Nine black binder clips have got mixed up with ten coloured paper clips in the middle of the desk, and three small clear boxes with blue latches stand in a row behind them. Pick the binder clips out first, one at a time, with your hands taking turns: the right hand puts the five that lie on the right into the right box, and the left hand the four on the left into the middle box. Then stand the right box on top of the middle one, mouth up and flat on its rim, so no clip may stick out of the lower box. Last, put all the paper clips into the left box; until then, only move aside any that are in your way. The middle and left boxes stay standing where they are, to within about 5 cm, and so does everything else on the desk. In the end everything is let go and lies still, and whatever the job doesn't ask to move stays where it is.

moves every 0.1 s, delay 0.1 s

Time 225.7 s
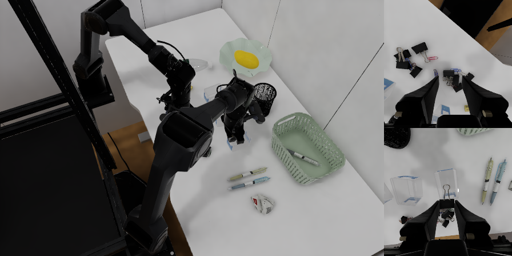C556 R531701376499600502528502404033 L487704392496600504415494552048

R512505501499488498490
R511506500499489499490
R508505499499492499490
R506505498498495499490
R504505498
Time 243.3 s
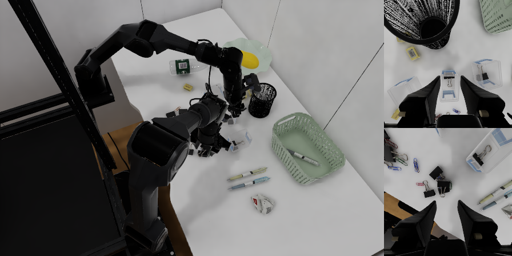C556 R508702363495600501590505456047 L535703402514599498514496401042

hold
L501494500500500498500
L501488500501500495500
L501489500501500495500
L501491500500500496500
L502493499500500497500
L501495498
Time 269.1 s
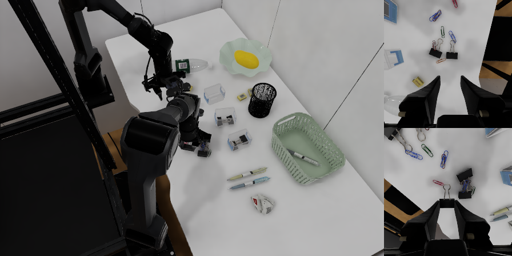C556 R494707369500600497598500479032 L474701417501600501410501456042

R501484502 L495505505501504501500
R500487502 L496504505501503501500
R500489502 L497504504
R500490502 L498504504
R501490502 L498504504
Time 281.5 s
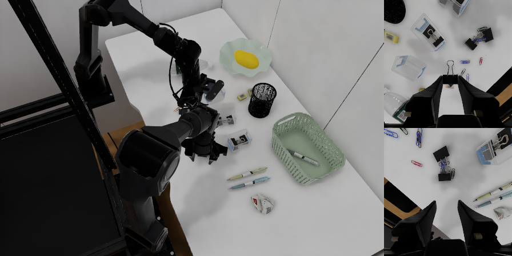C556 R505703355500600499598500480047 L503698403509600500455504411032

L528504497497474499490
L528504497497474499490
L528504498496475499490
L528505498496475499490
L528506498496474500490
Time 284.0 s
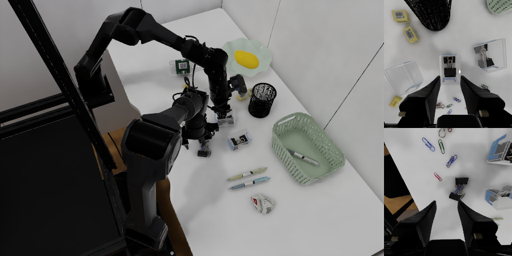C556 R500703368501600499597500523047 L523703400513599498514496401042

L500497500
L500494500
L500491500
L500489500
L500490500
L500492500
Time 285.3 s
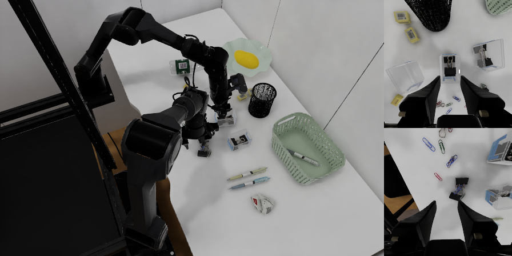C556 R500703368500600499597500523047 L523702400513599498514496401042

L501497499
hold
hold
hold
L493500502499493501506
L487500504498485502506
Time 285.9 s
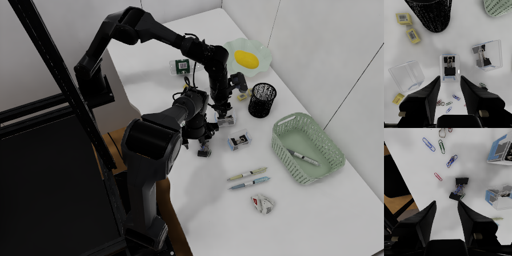C556 R500703368500600499597500523047 L523701401513599498515496401044

L481501506497479504500
L481502506497476504500
L481503506497476503500
L481503506497475503500
L481504506497475503500
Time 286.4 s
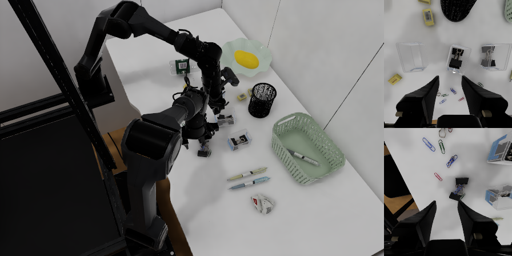C556 R500703368500600499597500523047 L515700403509600499544495410047

L481504507497475503500
L481505507498475503500
L481505507498475503500
L481505507498475503500
L481506507498476503500
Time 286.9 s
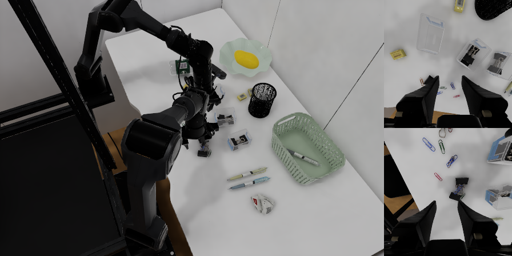C556 R500703368500600499597500523047 L506700406505600499574496433047

L481506508498476503500
L481507508498475503500
L481508508498474503500
L481508508498474503500
L480508508499474503500
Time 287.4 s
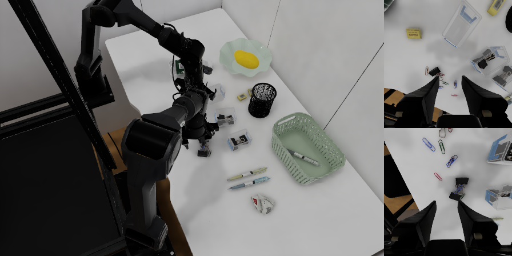C556 R500703368500600499597500523047 L498701408502600500592498460047

L480509508499475503500
L480510508499475503500
L480510509499475503500
R507502510500499500500 L481509508499476503500
R512503518500498499500 L484509507500478503500
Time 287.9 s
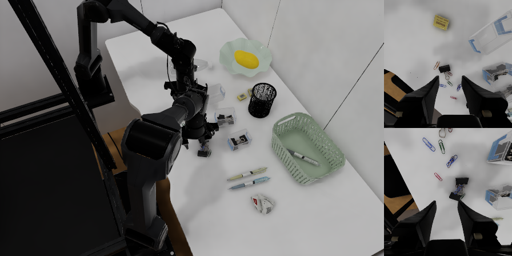C556 R500703370500600499597500524047 L491703411499600500600501491047

R514503521500497499500 L486508506500482502500
R509502513 L491506504500488502500
R509502510 L494505503500493501500
R509502508 L497504503500496501500
R510501509500499500500 L497504503
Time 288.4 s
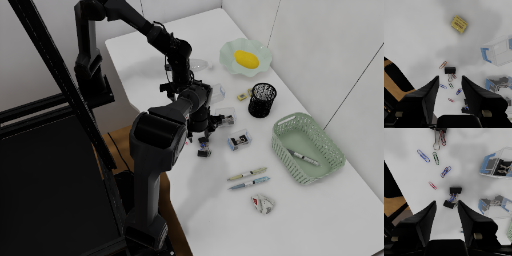C556 R503704376501600499596500526047 L488704412499600500600501504047

R509501507 L497504503
R508501506 L497504502
R507501506500499500500 L498504501
R507501506 L499503501
R507501506
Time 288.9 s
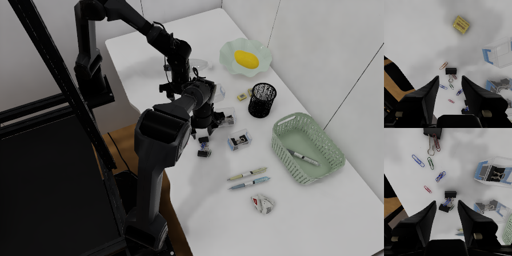C556 R506705380501600499596500529047 L488704412499600500600501505047

R505500503
R504500501
R503499499
R503500499
R502500499
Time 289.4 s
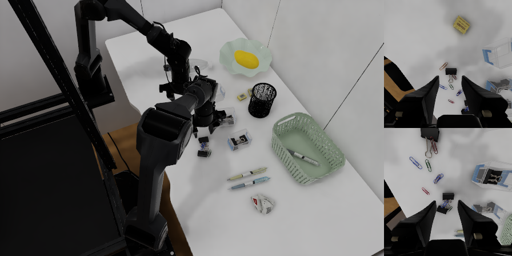C556 R507705381501600499596500529047 L488705412499600500600501505047

R502499499
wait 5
R501513500
R502526501500502500500
R502530500
R501528500
R501520500
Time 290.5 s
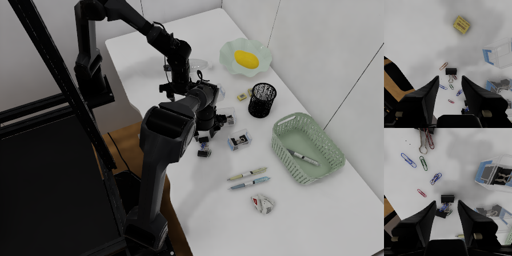C556 R507713380500600497596501528047 L488705412498600500600502505047

R501514501
R500509500
R500507500
R500505499
R500505499
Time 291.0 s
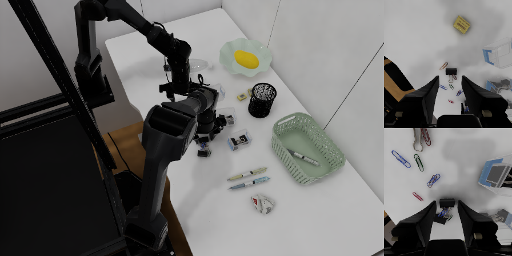C556 R507715380500600498596500528047 L488705412498600500600502505047

R500504499
R500504499
R500503499500501499474
R500502500500500499474
R500501500500500500487
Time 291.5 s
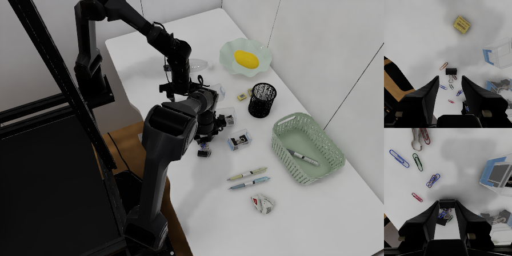C556 R507716380500600498596500527032 L488705412498600500600502505047

R499501500500500500490
R499501500500499500490
R500501500500499500490
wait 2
R499499500
R499498499
R500492499
R500485499
R500467499
R500449500
R501456501
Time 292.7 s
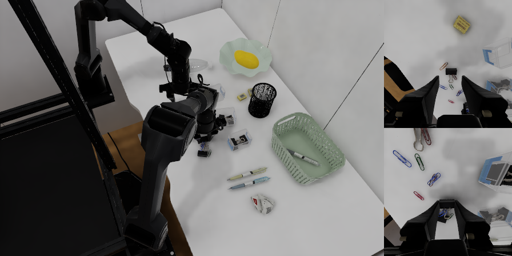C556 R507709380500600498596500526032 L488705412498600500600502505047

R501471501
R500486500
R500491501
R500491502
R500491501
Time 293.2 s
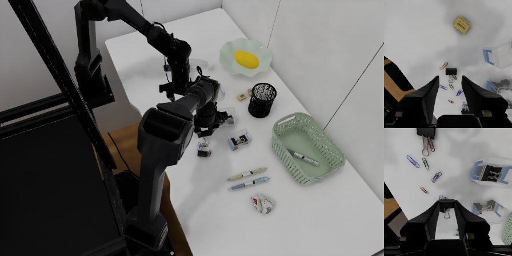C556 R508705380500600498596500526032 L488705412498600500600502505047

R500492501
R501494501
R500497501
hold
hold
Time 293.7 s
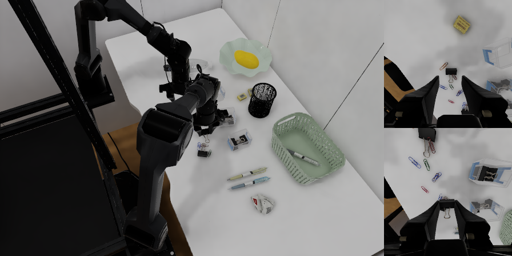C556 R508703380501600499596500527032 L488705412498600500600502505047

hold
R507498500500508500490
R514497499500516500490
R518496499500522499490
R521498498500525500490
R521500497500526500490
R521501496500526500490
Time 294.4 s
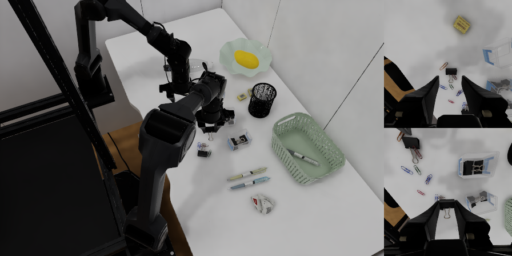C556 R514700381501600501600499502032 L488705412498600500600502505047

R520502496500526500490
R521503497499526500490
R521503497499526501490
R522504497499525501490
R522504496500525500490
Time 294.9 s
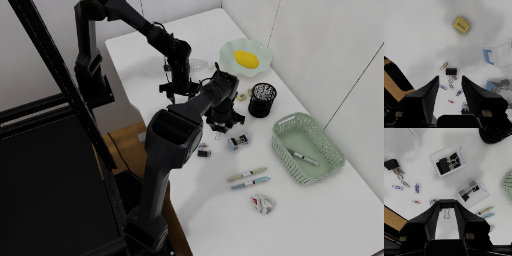C556 R523699381502600502593499464032 L488705412498600500600502505047

R521504496500525500490
R521504497500526500490
R522505497500526500490
R522505496500525501490
R522506496500525501490
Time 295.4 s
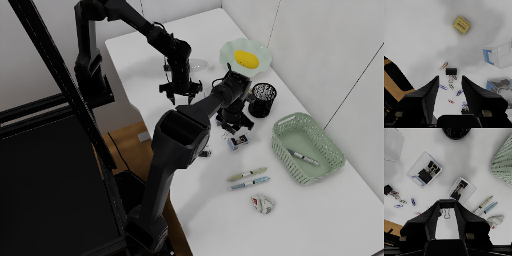C556 R530698380503600503578500437032 L488705412498600500600502505047

R522506496499525501490
R521507496500526501490
R521507496500526501490
R521507496500525500490
R519507497500522500490
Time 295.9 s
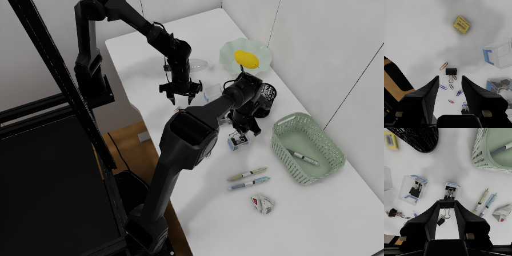C556 R539699380503600504552502415032 L488705412498600500600502505047

R516506497500519501490
R510511497498512502490
R506515497498506502490
R502518497497503503490
R501516498498502502490
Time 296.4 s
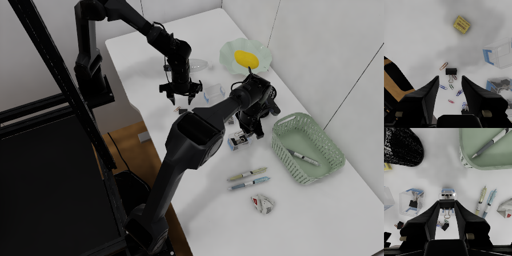C556 R542702379502600503539502408032 L488705412498600500600502505047

R501511498
R502508499
R501507498499501501514
R501507498499501501510
R501507499499501501505
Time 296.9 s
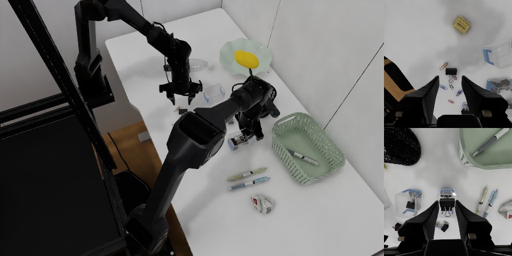C556 R543703379501600502539501408042 L488705412498600500600502505047

R501506499
R501504499
hold
hold
hold
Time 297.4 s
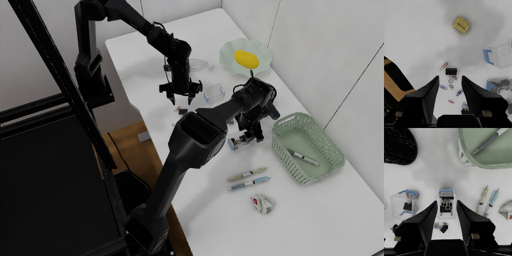C556 R543704378501600501538501408042 L488705412498600500600502505047

R500494501501501499500
R500488501501501497500
R500489500
R500490501
R500493500
R500495499
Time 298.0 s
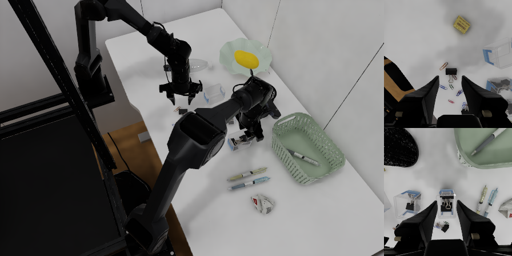C556 R543703379501600502536501407042 L488705412498600500600502505047

R500495499
R500495499
R500496499
R499498499
hold
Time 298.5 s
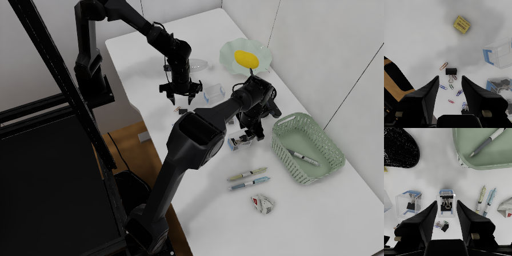C556 R543701378503600502536501407042 L488705412498600500600502505047

hold
hold
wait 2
R491500497500492500505 L502514498
R482499494499485500505 L503529496
R484499496499486500500 L503526497
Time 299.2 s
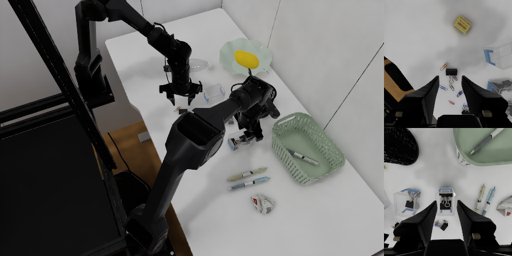C556 R540701377502600501542500409046 L488708412497600500600503505047

R483499497500484500500 L503521498
R481500495500482499500 L502516499
R476501493500478499500 L501513500
R474501494500477500500 L500511500
R474501494499476500500 L500506500
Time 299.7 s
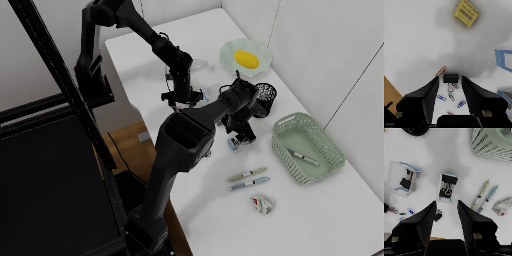C556 R530701373501600500563499423046 L489716412498600500600502505047

R475502494500476500500 L500504500
R474503494500476500500
R474504494500476500500
R474505494500477500500
R473505494500477500500
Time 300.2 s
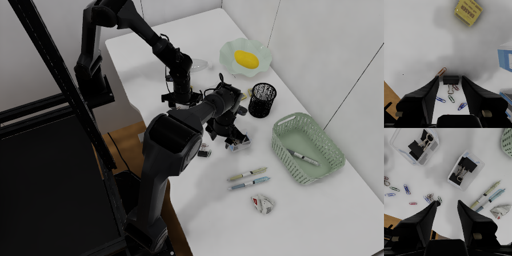C556 R519702369500600498585499447046 L489717412498600500600502506047

R473506494500477500500 L500500501500500500474
R473507494500476500500 L500500500500500500474
R474508493501476500500 L500500500500500500487
R474508493501476500500 L500500500500500500491
R484505497501484500500 L500500500500500500490
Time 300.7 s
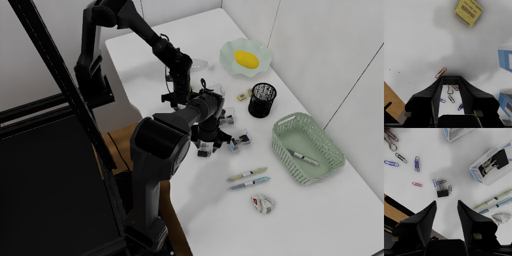C556 R506704365500600497598500480046 L489717412498600500600502506032

R492503501501492500500 L500500500500500500490
R499501503501497500500 L500499500
R500501503 L500498500
R500501502 L500491500
R500501502 L500484500
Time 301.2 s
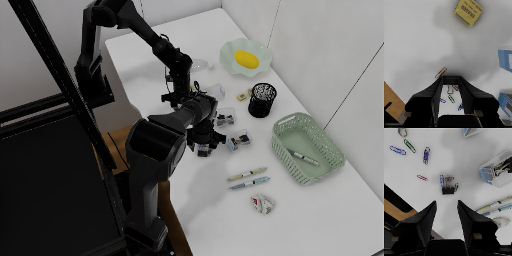C556 R505705365500600497599500484046 L488717412498600500600502506032

R500501502 L500478500
L502473500
L503474499
L503476499
L503480499
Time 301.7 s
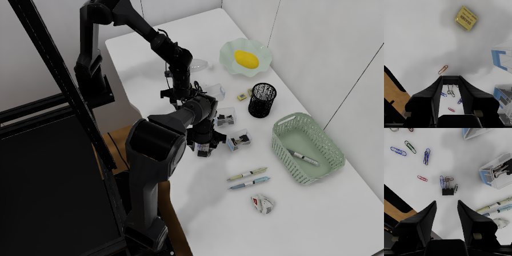C556 R505705365500600498599499485046 L488710412497600500600503506032

L503481499
L503482498
L502483498
L502483498
L502485498
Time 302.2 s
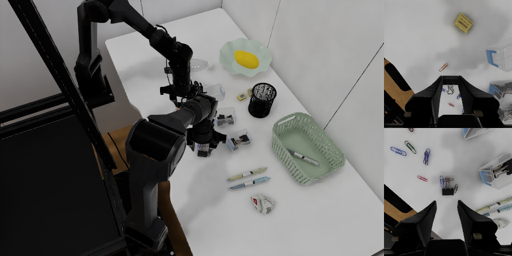C556 R505705365500600498599499485046 L488706412497600500600503506032

L503488498
L503490498
L503491498
L503491498
L503491498
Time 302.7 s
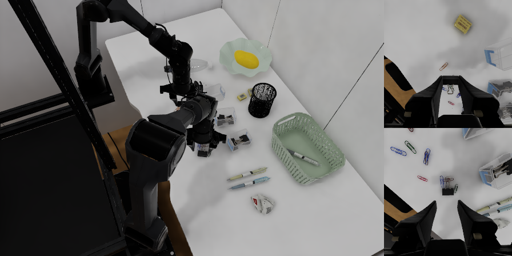C556 R505705365500600498599499485046 L488705412497600500600503506032

L502493498
L501496498
L500498499
hold
hold
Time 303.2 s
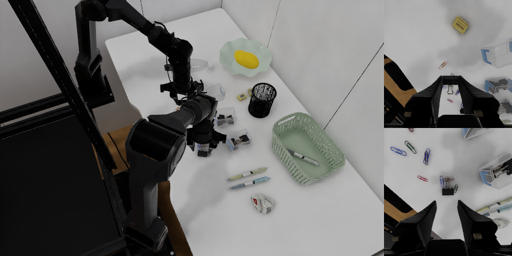C556 R505705365500600498599499485046 L489704412498600500600502506032

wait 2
L508498497500508498490
L517496496500516497490
L523495495500523497490
L524497495501525498490
L523500496502526498490
L523501496502525498490
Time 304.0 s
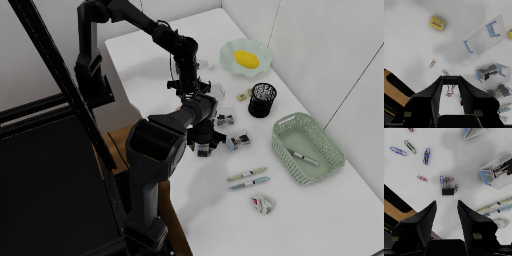C556 R505705365500600498599499485046 L499700409504600498597495476032

L523501496502525498490
L523502497502525498490
L524502497503526498490
L524503497503526498490
L524503498503525498490
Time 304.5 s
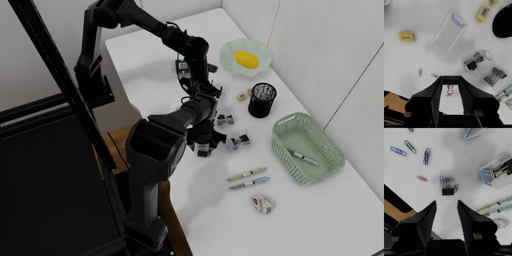C556 R505705365500600498599499485046 L508698406508600498584492446032

L524503498504525498490
L525504498504524497490
L525505499504525497490
L525505499504525497490
L525506499505525497490
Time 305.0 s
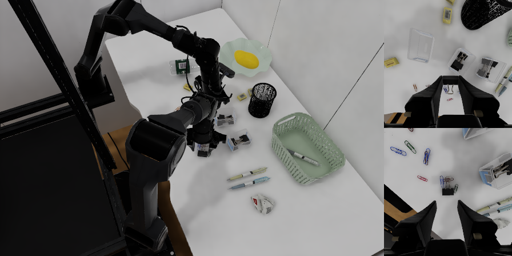C556 R505705365500600498599499485046 L519697403513599497556490418032

L525506499505524497490
L525507499505524497490
L526507500506525497490
L526507500506525497490
L522507501506521497490
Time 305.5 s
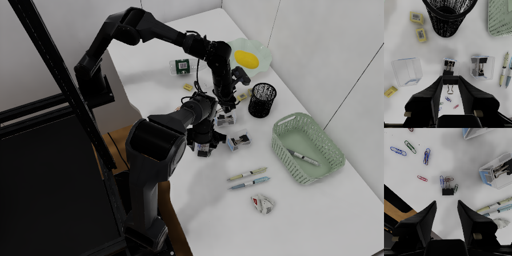C556 R505705365500600498599499485046 L529698400516599496528492404032

L517507503505517497490
L511512505504510499490
L507516505503505500490
L504514506
L503514506501500502490
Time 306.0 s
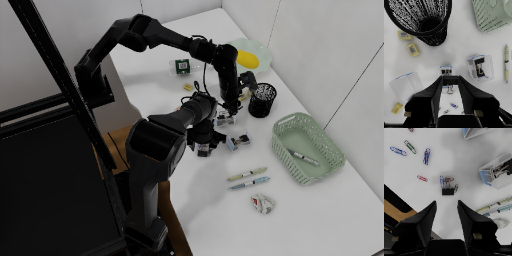C556 R505705365500600498599499485046 L532700400516599497514494401032

L504514506501500504490
L503512506501500503490
L502510506
L501507505
L502506504500500501514
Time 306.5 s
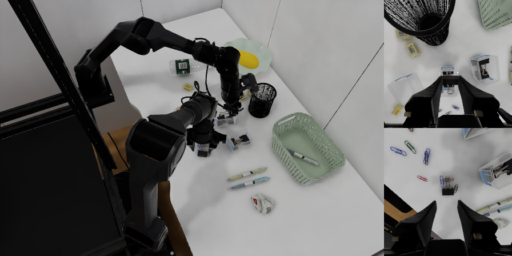C556 R505705365500600498599499485046 L532702401514599497513496401034

L502506504500500501510
L501507504500500501505
L501506503
L500504502
L500502500
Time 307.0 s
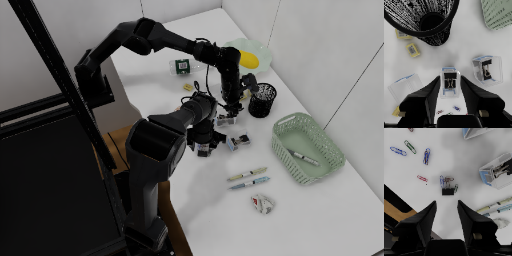C556 R505705365500600498599499485046 L533704402513599498513496401042

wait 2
L501495500501500498500
L501489500501500496500
L500490500501500496500
L501491499500500496500
L501491499500500497500
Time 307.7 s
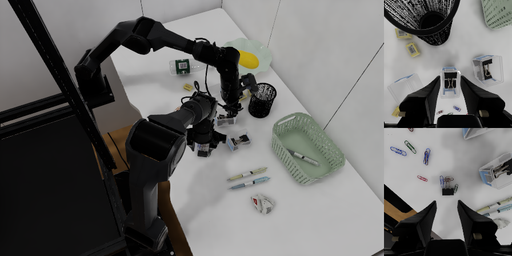C556 R505705365500600498599499485046 L532703402514599497513495401042

L501492499
L501493499
L501493499
L501494499
L500496499
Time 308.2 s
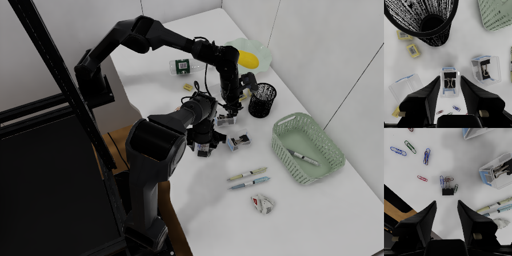C556 R505705365500600498599499485046 L533702401516599497513495401042

L500498500
hold
hold
hold
R502504503
R504508507
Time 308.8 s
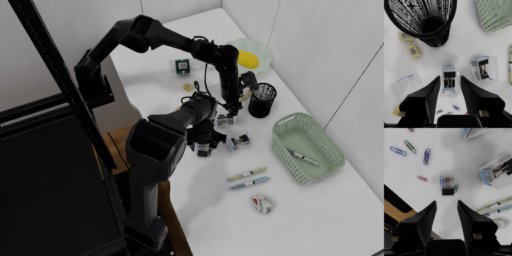C556 R505705365500600498599499485046 L533701401516599497513495401042

R504508508501499500500
R504505508
R504509506
R503515504
R502519503 L485500504500494502481
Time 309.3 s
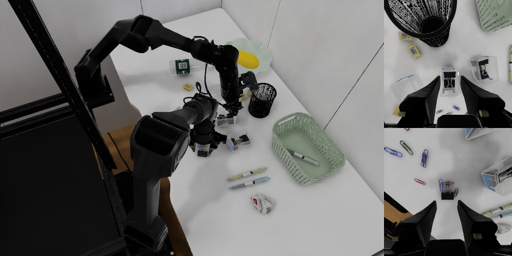C556 R506709367500600498599499486046 L533701401516599497513495401042

R501520501 L471500508499488504481
R500515500 L472500508499488503491
R500510499 L470499508498486503500
R500507499 L467499508498485503500
R500506499 L471500507498487503500
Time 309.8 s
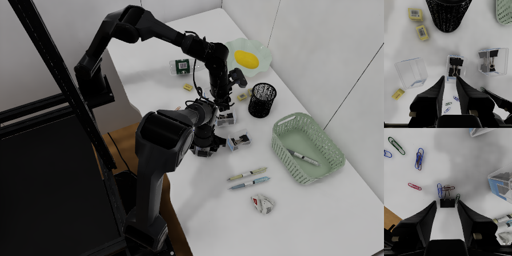C556 R506715368500600499599499486046 L519701405511599499532496405024

R500504499 L469501507498486504500
R501503498 L466502508498485504500
R501502498 L471502507499487504500
R500502498 L469504507499486504500
R500501498 L465506508498484504500
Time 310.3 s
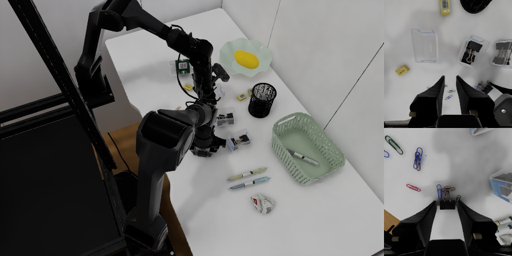C556 R506716368500600499599499486046 L507701409506600500548497412024

L470506507499486503500
L469507507499486504500
L466508508499485504500
L470508507499486504500
R500500500500500500475 L468509508499485504500
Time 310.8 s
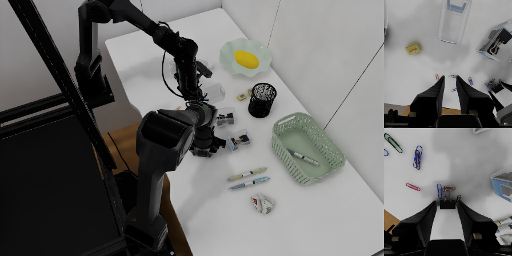C556 R506716368500600498599500486046 L493704412501600501565500424024

R500500500500500500475 L466510508499484504500
R500500500500500500487 L469509507499486504500
R500500500500500500490 L482506504499491502500
R500500500500500500490 L493502501499495501500
R500500500500500500490
